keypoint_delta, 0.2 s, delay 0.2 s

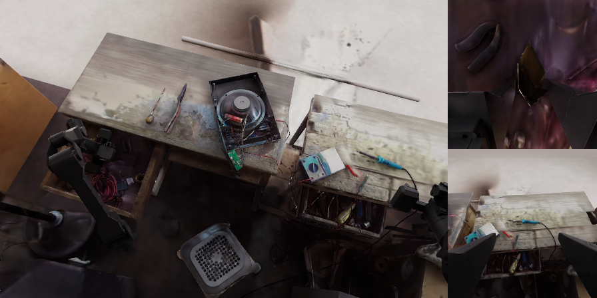R 535 762 211, 24 62 75, 95 1 -32, 86. L -495 1163 487, 21 97 14, -29 20 -94, 37. Camera 1062, 0 91 41, 100 0 0

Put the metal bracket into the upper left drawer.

R500500500500500500500500500 L501501499492504481505496521
